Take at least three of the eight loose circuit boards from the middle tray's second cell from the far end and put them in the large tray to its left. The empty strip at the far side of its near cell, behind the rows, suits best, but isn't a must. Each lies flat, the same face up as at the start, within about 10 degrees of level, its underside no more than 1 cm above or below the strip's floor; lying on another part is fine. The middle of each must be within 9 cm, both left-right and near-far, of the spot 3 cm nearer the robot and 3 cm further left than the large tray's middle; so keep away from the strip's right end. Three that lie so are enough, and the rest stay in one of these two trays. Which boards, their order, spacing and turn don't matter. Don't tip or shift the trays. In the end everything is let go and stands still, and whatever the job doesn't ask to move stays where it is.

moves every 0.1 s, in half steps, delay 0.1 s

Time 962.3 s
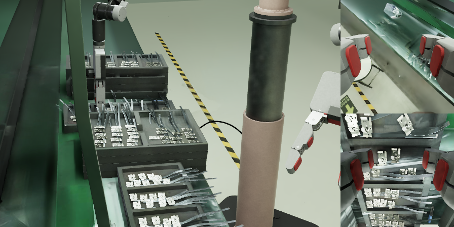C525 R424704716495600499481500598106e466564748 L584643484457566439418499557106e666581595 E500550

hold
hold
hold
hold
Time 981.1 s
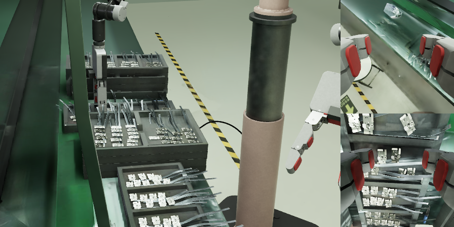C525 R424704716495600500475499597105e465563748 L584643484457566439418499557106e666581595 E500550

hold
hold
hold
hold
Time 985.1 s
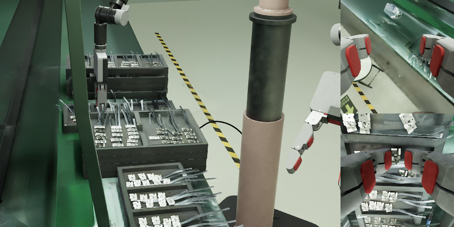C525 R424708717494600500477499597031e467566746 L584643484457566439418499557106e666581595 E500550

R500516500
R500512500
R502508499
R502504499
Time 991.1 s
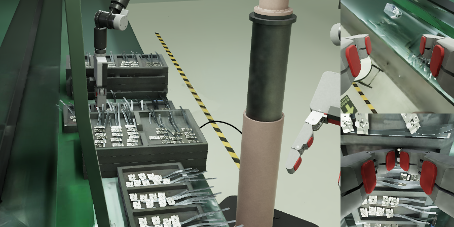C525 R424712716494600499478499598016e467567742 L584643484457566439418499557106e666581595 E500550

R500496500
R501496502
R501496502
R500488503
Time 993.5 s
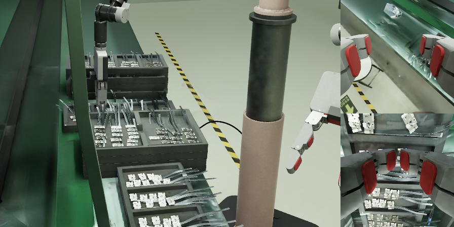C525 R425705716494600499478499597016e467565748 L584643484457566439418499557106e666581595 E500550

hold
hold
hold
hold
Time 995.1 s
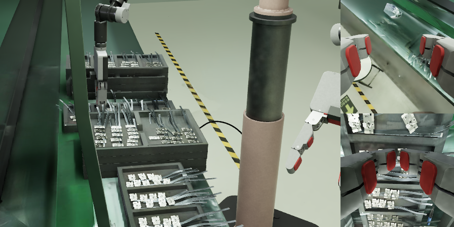C525 R425705716494600499478499597016e467565748 L584643484457566439418499557106e666581595 E500550

hold
hold
hold
hold
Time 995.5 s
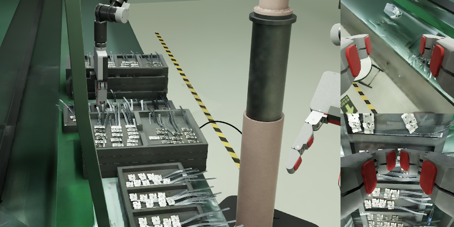C525 R425705716494600499478499597016e467565748 L584643484457566439418499557106e666581595 E500550

hold
hold
hold
hold
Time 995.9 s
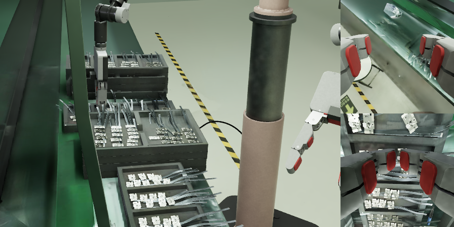C525 R425705716494600499478499597016e467565748 L584643484457566439418499557106e666581595 E500550

hold
hold
hold
R500488500499498498540
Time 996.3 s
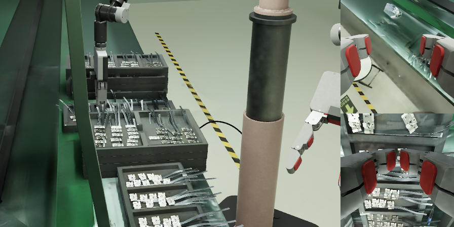C525 R425705716494600499478499597016e466564748 L584643484457566439418499557106e666581595 E500550

R500476500500496497540
R498478501500498497540
R499492498500500500540
R500502500500500500533
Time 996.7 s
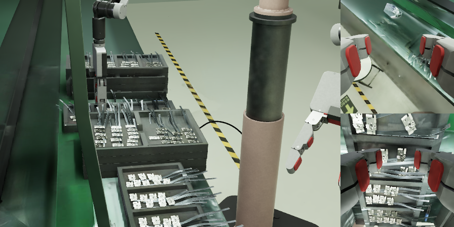C525 R424701716495600499476500597082e465563749 L584643484457566439418499557106e666581595 E500550

R501506502500500500515
R501506502
R500504500
R500504500
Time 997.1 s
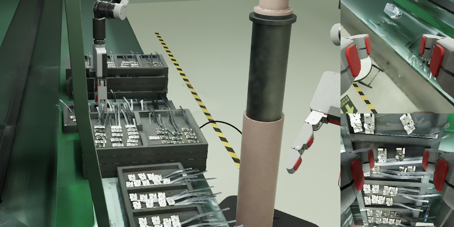C525 R424702716495600500476499597105e465563749 L584643484457566439418499557106e666581595 E500550

R500504500
R502506499
R500506500
R500506500
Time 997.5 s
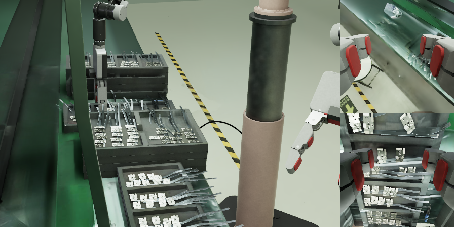C525 R424703717495600500477499597106e465563749 L584643484457566439418499557106e666581595 E500550

hold
hold
hold
hold
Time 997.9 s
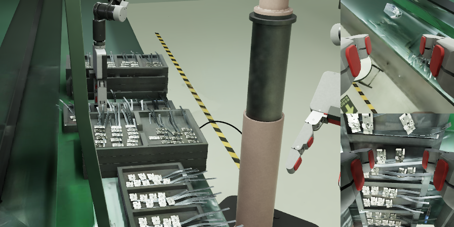C525 R424704717495600500476499597106e465563748 L584643484457566439418499557106e666581595 E500550

hold
hold
hold
hold
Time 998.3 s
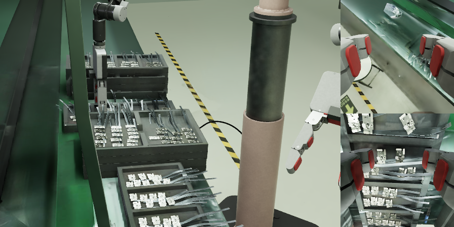C525 R424704717495600500476499597106e465563748 L584643484457566439418499557106e666581595 E500550

hold
hold
hold
hold
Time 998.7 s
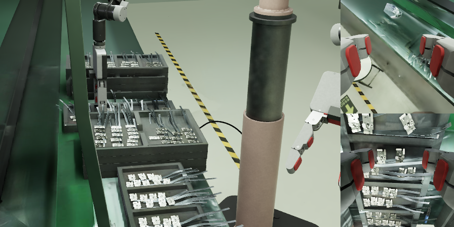C525 R424704717495600500476499597106e465563748 L584643484457566439418499557106e666581595 E500550

hold
hold
hold
hold
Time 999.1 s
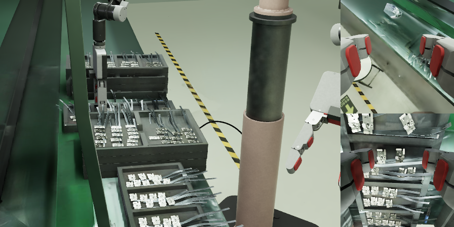C525 R424704717495600500476499597106e465563748 L584643484457566439418499557106e666581595 E500550

hold
hold
hold
hold
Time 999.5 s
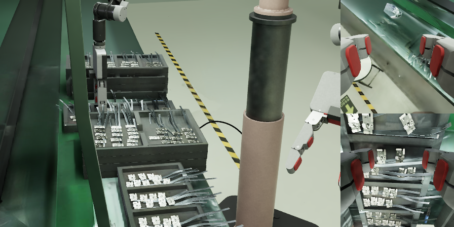C525 R424704717495600500476499597106e465563748 L584643484457566439418499557106e666581595 E500550

hold
hold
hold
hold
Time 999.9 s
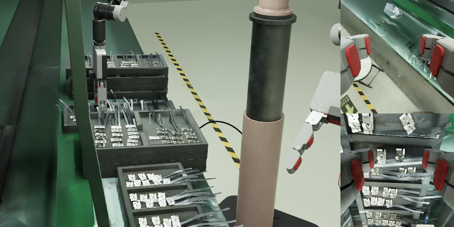C525 R424704717495600500476499597106e465563748 L584643484457566439418499557106e666581595 E500550

hold
hold
hold
hold
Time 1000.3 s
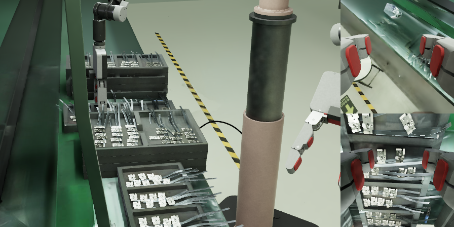C525 R424704717495600500476499597106e465563748 L584643484457566439418499557106e666581595 E500550

hold
hold
hold
hold
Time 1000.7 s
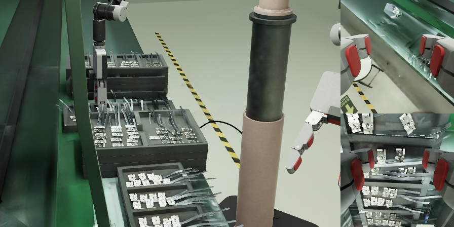C525 R424704717495600500476499597106e465563748 L584643484457566439418499557106e666581595 E500550

hold
hold
hold
hold
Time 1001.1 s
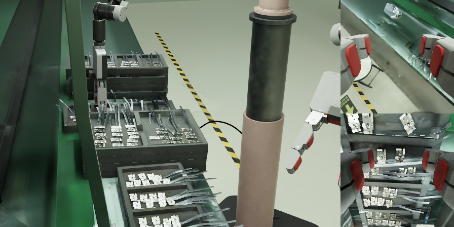C525 R424704717495600500476499597106e465563748 L584643484457566439418499557106e666581595 E500550

hold
hold
hold
hold
